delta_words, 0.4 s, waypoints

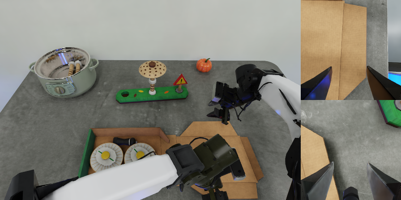R 235 534 405, -44 87 24, 28 -13 95, 46. L 183 521 133, 51 86 5, 6 2 -100, 48. Camera 605, 0 76 65, 100 0 0

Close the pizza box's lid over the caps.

R right 18 down 5 near 39 tipnear 9 ccw 16 tipright 8 open 3 L right 13 down 13 near 8 tipnear 2 cw 3 tipleft 3 open 1
